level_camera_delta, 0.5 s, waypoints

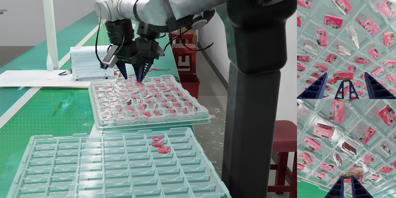R -33 366 1331, -16 97 -21, 79 0 -61, 13. L -61 354 1294, 15 97 20, -79 0 61, 57. Camera 464, 0 32 95, 100 0 0

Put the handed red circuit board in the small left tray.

R499500500500500500493 L519520516498501497487
